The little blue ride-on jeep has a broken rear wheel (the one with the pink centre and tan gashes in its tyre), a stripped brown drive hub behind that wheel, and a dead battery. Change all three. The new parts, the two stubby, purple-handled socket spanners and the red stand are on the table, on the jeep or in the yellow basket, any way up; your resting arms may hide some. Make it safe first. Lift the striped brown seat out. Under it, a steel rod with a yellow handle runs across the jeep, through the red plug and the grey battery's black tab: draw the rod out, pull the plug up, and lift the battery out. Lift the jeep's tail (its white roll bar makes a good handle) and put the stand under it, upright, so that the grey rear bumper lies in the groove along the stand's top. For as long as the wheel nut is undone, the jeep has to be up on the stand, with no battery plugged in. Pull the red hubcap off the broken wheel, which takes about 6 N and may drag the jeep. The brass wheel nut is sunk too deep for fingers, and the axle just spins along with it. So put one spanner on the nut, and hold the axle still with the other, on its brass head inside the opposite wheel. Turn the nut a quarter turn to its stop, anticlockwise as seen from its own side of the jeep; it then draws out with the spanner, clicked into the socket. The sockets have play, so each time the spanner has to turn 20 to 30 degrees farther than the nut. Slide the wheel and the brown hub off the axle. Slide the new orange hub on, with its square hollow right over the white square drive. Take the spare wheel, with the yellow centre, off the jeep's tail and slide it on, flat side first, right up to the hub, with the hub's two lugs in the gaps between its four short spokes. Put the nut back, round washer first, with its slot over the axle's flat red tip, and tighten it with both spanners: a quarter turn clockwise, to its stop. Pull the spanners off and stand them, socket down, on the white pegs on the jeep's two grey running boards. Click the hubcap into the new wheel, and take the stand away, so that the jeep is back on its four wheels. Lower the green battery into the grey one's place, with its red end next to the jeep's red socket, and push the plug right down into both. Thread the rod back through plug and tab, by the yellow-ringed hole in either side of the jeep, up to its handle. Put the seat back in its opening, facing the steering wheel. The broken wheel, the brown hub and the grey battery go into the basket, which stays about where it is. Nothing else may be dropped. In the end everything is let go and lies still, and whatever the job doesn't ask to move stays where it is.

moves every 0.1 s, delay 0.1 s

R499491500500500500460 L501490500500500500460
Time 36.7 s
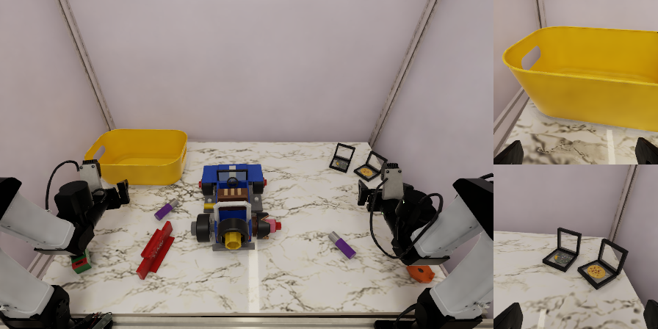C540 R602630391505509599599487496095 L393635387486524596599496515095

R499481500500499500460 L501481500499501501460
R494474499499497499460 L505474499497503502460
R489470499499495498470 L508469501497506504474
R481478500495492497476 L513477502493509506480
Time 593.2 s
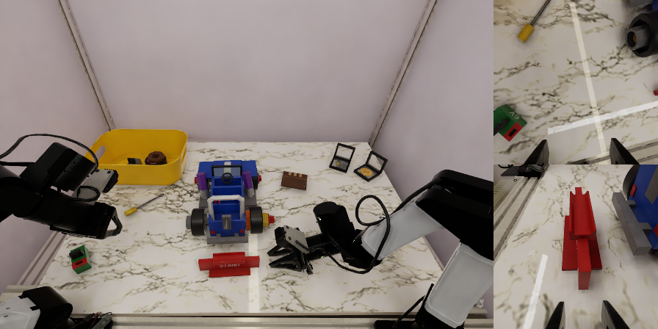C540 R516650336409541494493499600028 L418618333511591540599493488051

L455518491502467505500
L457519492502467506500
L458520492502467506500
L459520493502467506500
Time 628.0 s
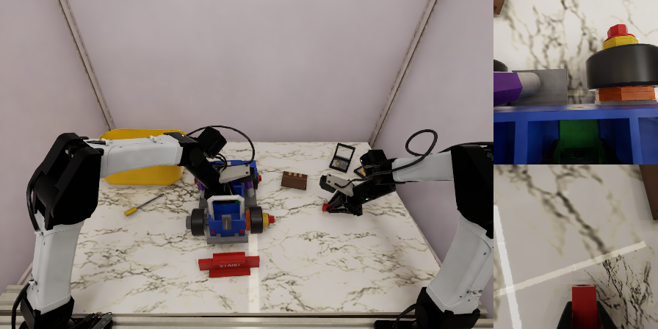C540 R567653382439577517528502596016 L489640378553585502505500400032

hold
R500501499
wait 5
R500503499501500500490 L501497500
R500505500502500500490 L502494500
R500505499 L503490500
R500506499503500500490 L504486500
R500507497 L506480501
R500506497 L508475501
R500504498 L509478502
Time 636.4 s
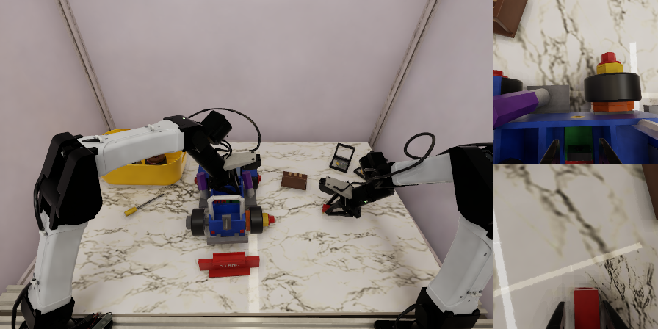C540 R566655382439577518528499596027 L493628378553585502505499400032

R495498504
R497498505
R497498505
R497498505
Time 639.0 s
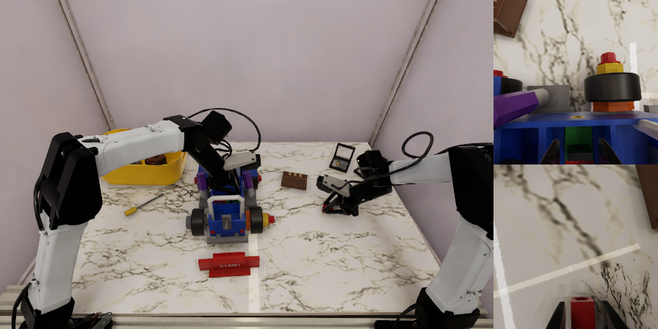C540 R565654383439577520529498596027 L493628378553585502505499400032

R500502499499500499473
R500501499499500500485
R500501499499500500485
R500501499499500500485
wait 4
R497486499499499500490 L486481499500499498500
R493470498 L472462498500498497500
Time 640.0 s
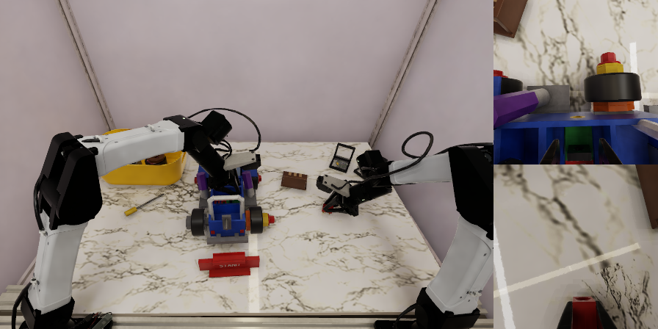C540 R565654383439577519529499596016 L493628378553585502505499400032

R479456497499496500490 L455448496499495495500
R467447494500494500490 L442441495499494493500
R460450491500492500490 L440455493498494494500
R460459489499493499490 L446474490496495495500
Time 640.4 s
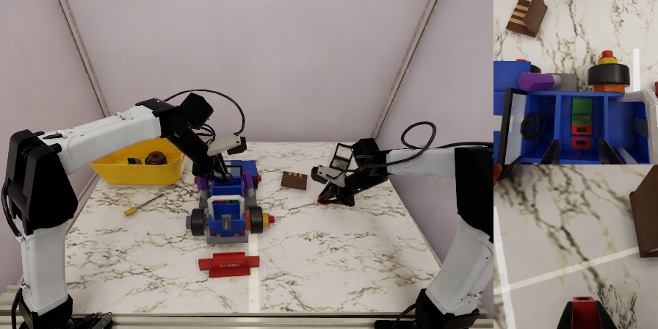C540 R555641385438576516522497598016 L479610379557581511514503401032

R464468489497494499490 L454490488494497496500
R476479490497497499490 L468500490494499497500
R475481493498497499490 L467501492495498496500
R472485493497497499490 L464500492497497496500
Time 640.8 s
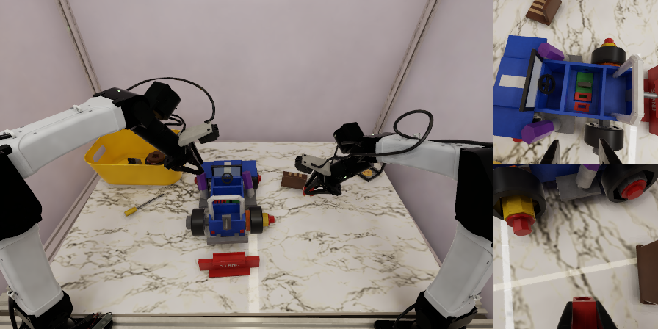C540 R544633383437577512515497599016 L466607377558580512520500402032

R465483494498495499490 L457499491498495495500
R470487496498496499490 L465496494499496495500
R471492495497497498490 L467499495500496494500
R470494495497497498490 L467505496500495493500
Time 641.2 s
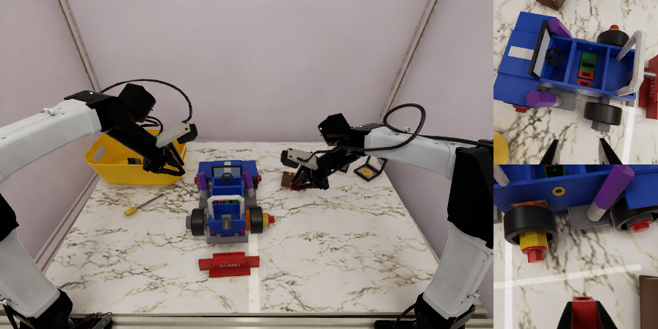C540 R533627382436576509509496600016 L454606375559579517528499404032

R463492496497496498490 L461511495500494493500
R470494496498497499490 L468507499501495494500
R470495497498497499490 L471506500503495494500
R470497497498498499490 L471510500503495493500
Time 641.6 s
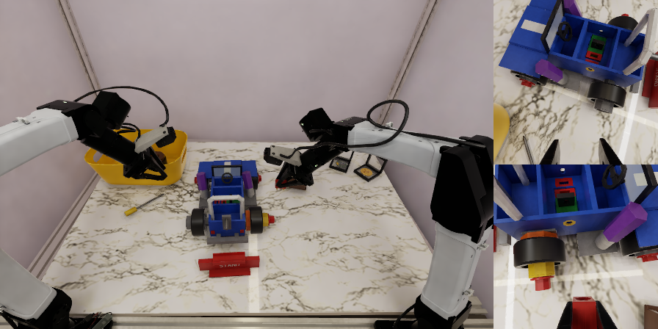C540 R522624381436577505504497600016 L442609373559578521537497407032

R462495498498497499490 L464517498502493493500
R468497497498497499490 L470513501503494494500
R469498496498498499490 L473514502504495494500
R470500497498499499490 L474516501505495493500
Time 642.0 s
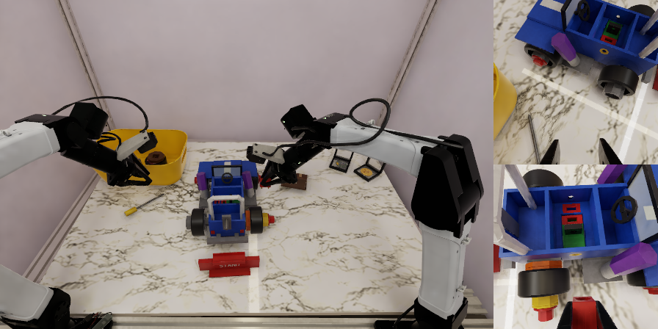C540 R510622379436577501499497600016 L431613372558576529547497412032

R464500499499498499490 L468523500504493493500
R471501498 L473517501504494494500
R472503498 L477518502505496494500
R473505498498500499490 L477520503506496494500
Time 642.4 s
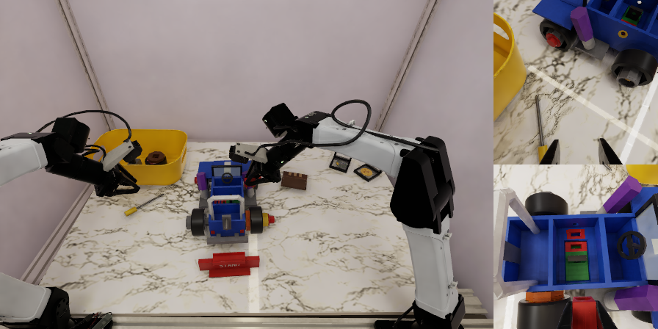C540 R499622378436577499495497600016 L421620371557574536556497417032

R468504501499500500490 L472527501506494494500
R474505500 L477521502505495495500
R475509498499499499490 L480521503507496495500
R476510499 L481523504508497495500
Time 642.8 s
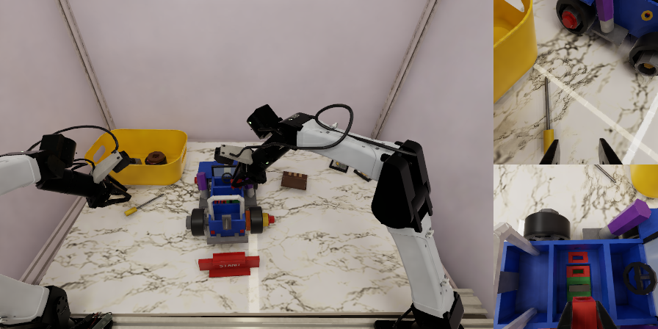C540 R490623378435576498494498600016 L413628370556572541563496422032

R472509501 L478529501507496494500
R474514499499500500490 L476532501507496495500
R479516499 L480530503507497495500
R485515501 L485529504506499495500
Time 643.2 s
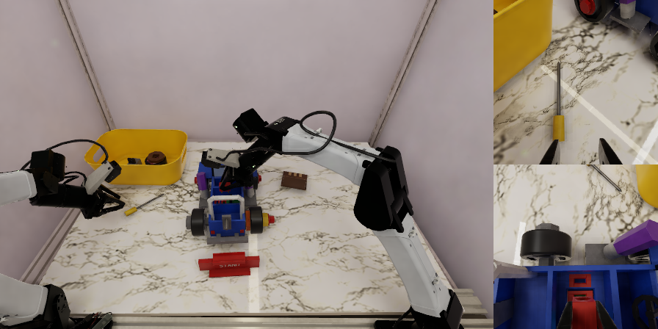C540 R481627377436576496492499600016 L405638370553569550569498428032

R490512504 L489525503506500495500
R493508505 L492520503506500496500
R495505505 L494517502505501496500
R495505504 L496514501504501496500
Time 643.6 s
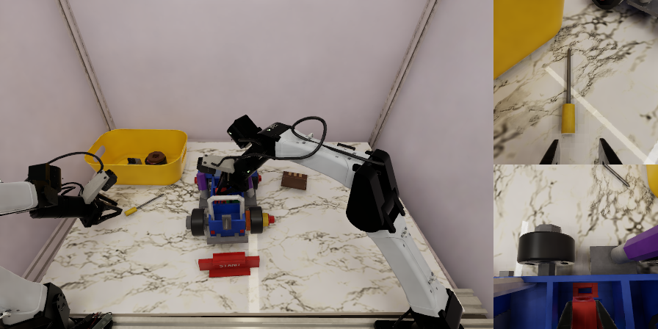C540 R479630377436577496493500600016 L402644370553566553571500430032

R496507504 L496513500503501496500
R497508503 L498513498502501496500
R498510502 L498514497502501496500
R499511501 L499513497501502496500
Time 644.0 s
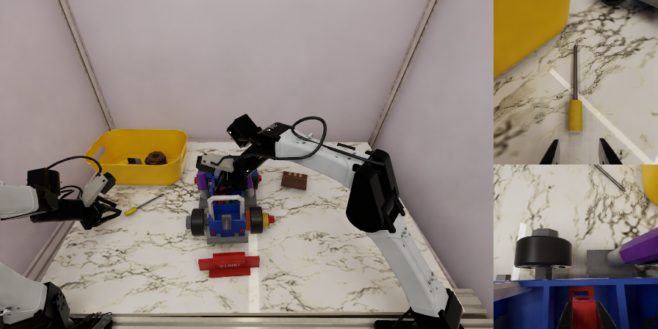C540 R478629377435576497493499600016 L400646371552565556572502431032

R499511501 L499513497501502495500
R499509501 L500511497501502496500
R499507501 L501509496501502496500
R499506502 L502507495501502496500
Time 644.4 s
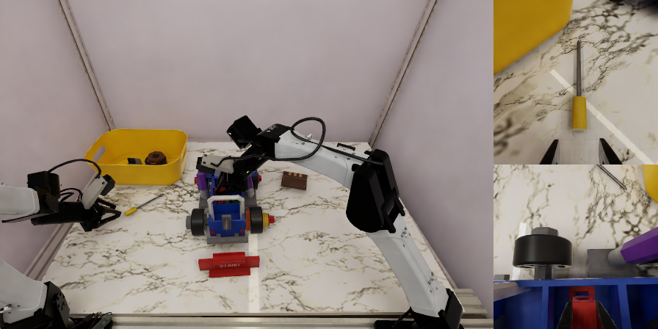C540 R478630377435576497493499600016 L399648371552564557573502431032

R499507501 L503506496500502496500
R499507501 L503506496500502496500
R499507501 L503506495500502496500
R499507501 L503507495499502495500
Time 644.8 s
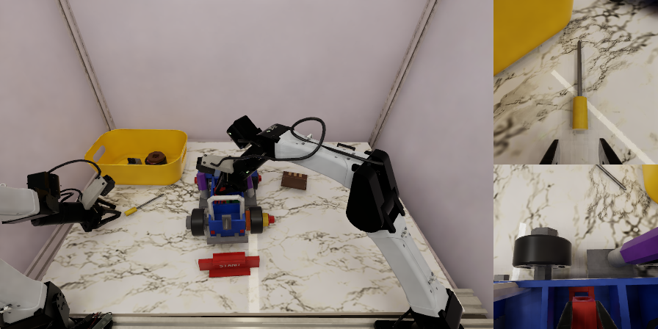C540 R478630377435576497493499600016 L399648372551564557573503431032

R499507501 L503507495499502495500
R499507501 L503507494499502495500
R499507501 L503506495499502496500
R499507501 L503506495499502496500
R499507501 L503506495499502496500
R499506501 L503506495499502496500
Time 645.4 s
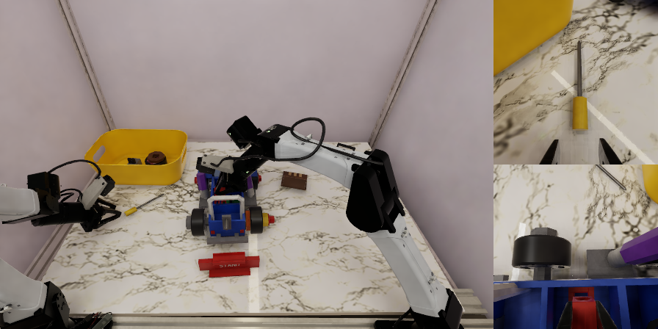C540 R478630378435576497493499600016 L399648371552564557573503431032

R499504501 L503506495499502496500
L503506495499502496500
L502506495499502496500
L502504496500501497500
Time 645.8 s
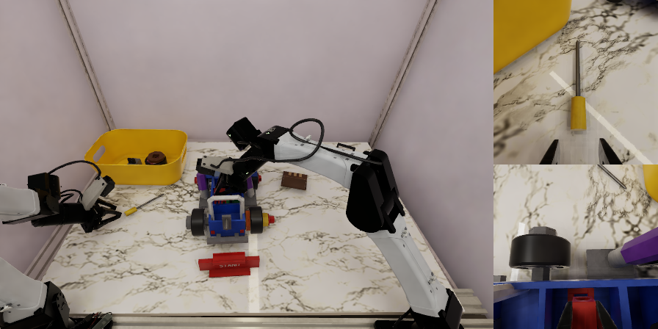C540 R478631378435576497494498600016 L399650371554563556572500431032

L502502497
R501502500 L502500499
hold
hold
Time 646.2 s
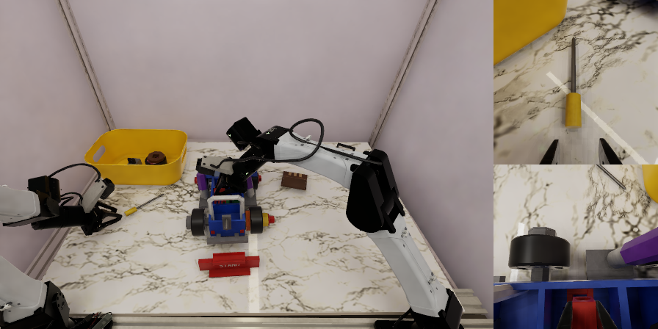C540 R478632378435576497494498600016 L399650370555562556572499430032

hold
hold
hold
R500504500
R500507500
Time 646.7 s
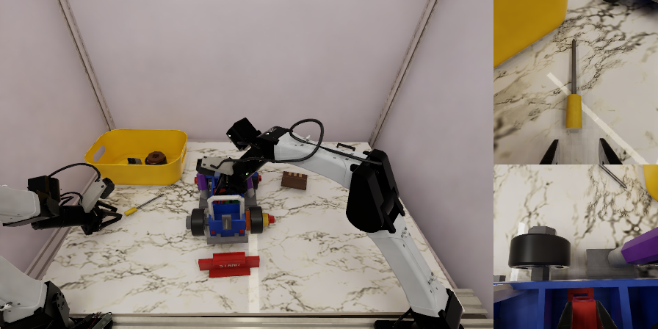C540 R478632378435576497494498600016 L399650370555562556572500430032

R500509500
R499508501
R499506502
R498503502
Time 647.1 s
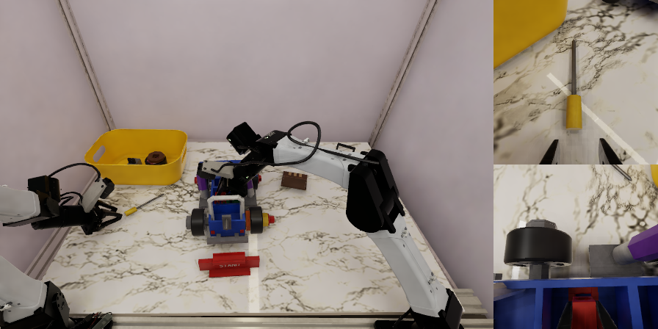C540 R478636377436577496494499600016 L400650370555562556572500430032

R499502501
R499500501
hold
R499497501
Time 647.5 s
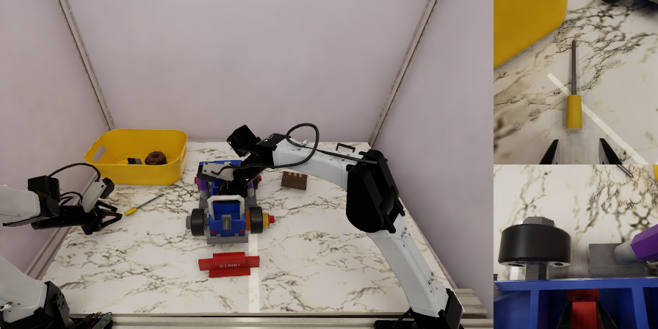C540 R478638377436577496494499600016 L400650370555562556572500430032

R499495501
R499496501
R499496501
R499495501
R499496501
R499496501
R499495501
R499495501
R499495501
R499495501
R499495501
R499495501
R499496501
R499496501
R499496501
R499496501
R499496501
R499496501
R499496501
R499496501
R500496501
R500497500
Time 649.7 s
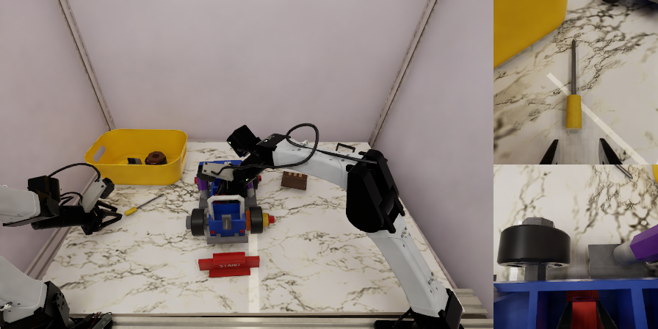C540 R478637378436576497494499600016 L400650370555562556572500430032

R500500500
R500501500
R500502500
R500504500
R500505500
R501507500
R501508499
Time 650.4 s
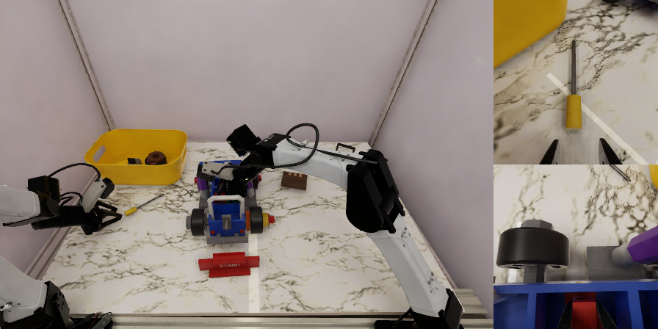C540 R478637378435576497494498600016 L400650370555562556572500430032

R502509498
R503509497
R503510497
R503509497
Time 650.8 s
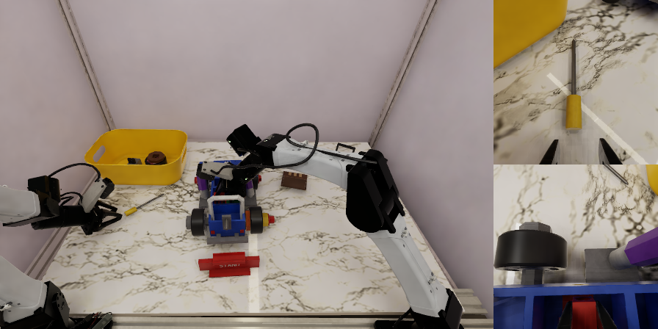C540 R477636378434575498494497600016 L400650370555562556572500430032

R503509497
R503509497
R503509497
R503509497
R503509497
R503509497
R503509497
R503509497
R503509497
R503509497
R503508497
R502505498
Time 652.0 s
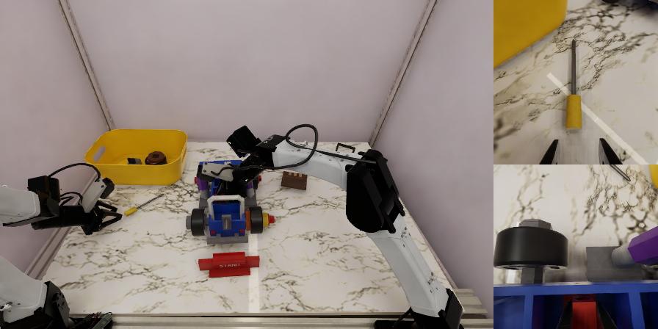C540 R478638378435576497493498600016 L400650370555562556572500430032

R502503499
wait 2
R501501500
R500503500
R500504500
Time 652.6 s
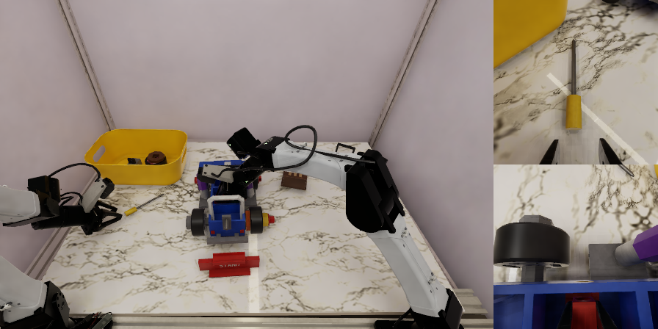C540 R478639378435576497494499600016 L400650370555562556572500430032

R500504500
R500504500
R501504500
R501505499
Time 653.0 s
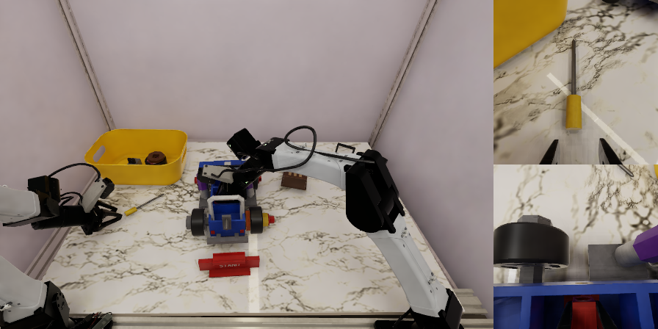C540 R478640378435576497494498600016 L400650370555562556572500430032

R501505499
R501505499
R501504499
R501505499
R501505499
R501505499
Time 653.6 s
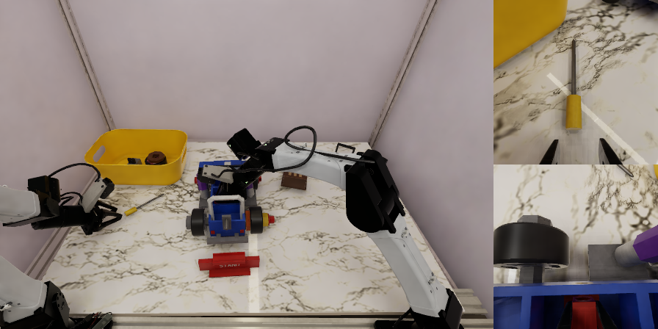C540 R478640378435576497494498600016 L400650370555562556572500430032

R501504499
R501505499
R501504499
R501505499
R501505499
R501505499
R501505499 L503504505500501500511
R501505499 L505508510501501500511
R501505499 L507511513501501500507
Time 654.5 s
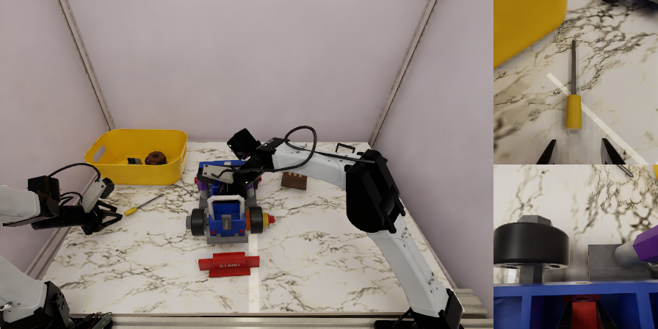C540 R478640378435576497494498600016 L399650371555562557572500430043

R501504499 L509514515
R501504499 L507511512
R501505499 L506510511
R501504499 L504510510
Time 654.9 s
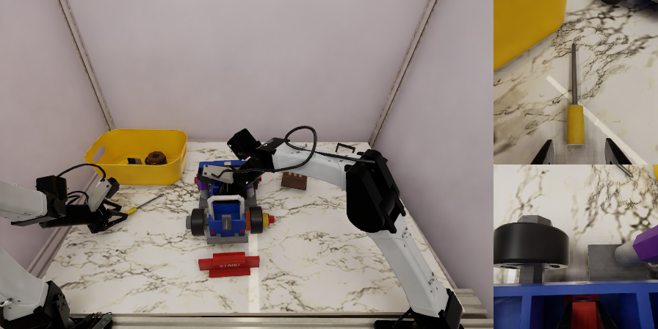C540 R478640378435576497494498600016 L402652374556560556571500429043

R501504499 L505511510
R501504500 L505513508
R501504499 L504513508
R501504499 L503512507
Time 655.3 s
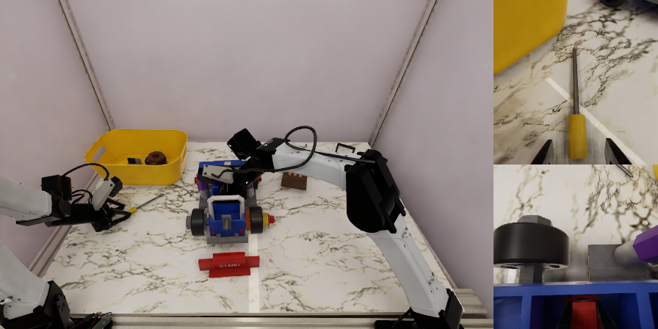C540 R478640378435576497494498600016 L404653376557559557570500429043

R501505499 L502512506
R501504499 L501511505
R501505499 L501510503
R501504499 L501510502
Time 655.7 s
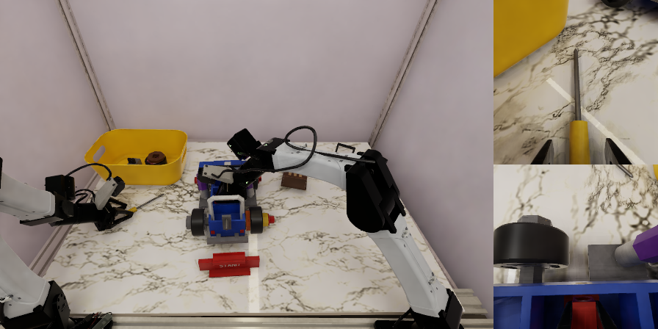C540 R478640378435576497494498600016 L404654377557559557571500429043

R501504500 L500509502
R501505499 L500509502
R501504500 L500509502
R501504499 L500509502
R501505499 L500509502
R501504499 L500509502
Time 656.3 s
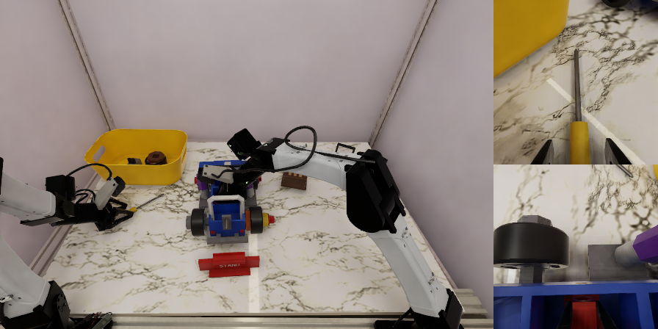C540 R478640378435576497494498600016 L404654377557560557571501429043

R501504499 L500508501
R501504499 L499504501
R501504499 L499501502
R501504499
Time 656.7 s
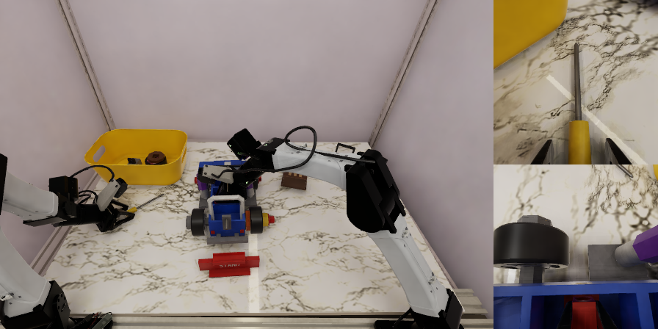C540 R478640378435576497494498600016 L404656377556561556571500430043

R501504499
R501504499
R501504499 L500500500501500500460
R501504499 L500500500501500500460
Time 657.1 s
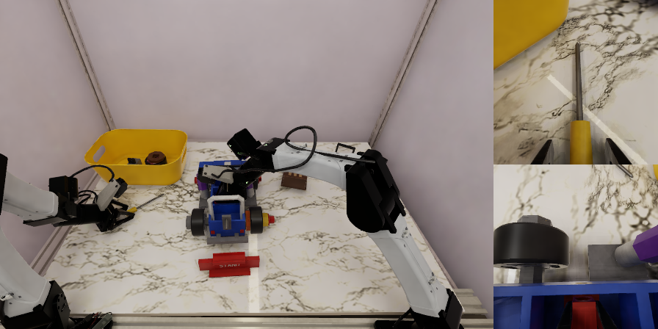C540 R478640378435576497494498600016 L404656377555561556571500430027

R501504499 L500500500501500500473
R501504499 L500500500500500500484
R501504500 L500500499500500500484
R501504500 L500500500500500500484
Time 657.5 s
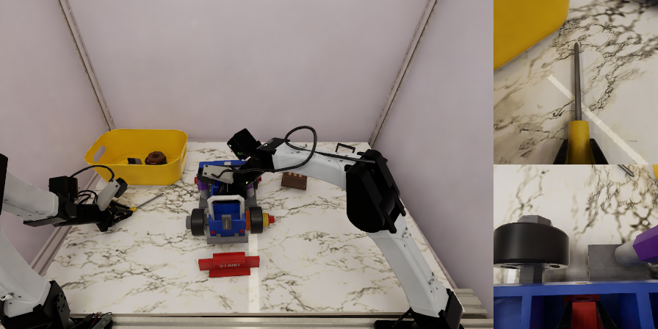C540 R478640378435576497494498600016 L404656377555561557571501430017

R501504499
R501504499
R501504499
R501504499
R501504499
R501504500
R501504500
R501504499
R501504499
R501504499
R501504500
R501504499
R501504500
R501504500499499500514 L501488499
R501504500499499500511 L502475499500502500490
R501504499499499500510 L507468498499505500490
R500502499 L511461500499509500490
R502497499 L518463501500515500490
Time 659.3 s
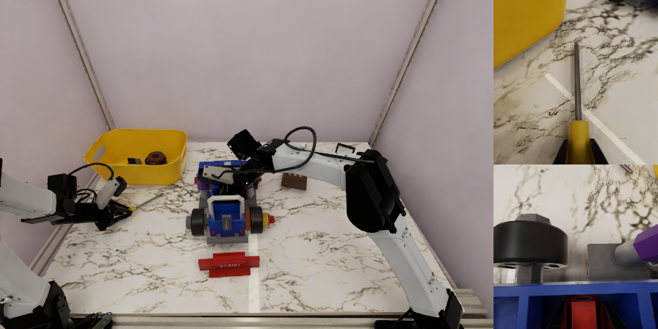C540 R478640378435576498494498600026 L405652377556562554570499429017

R504492499 L525469497498520500490
R505485499 L532476491497524498490
R507478499 L537478488497527496490
R514469500 L540483487496528494490
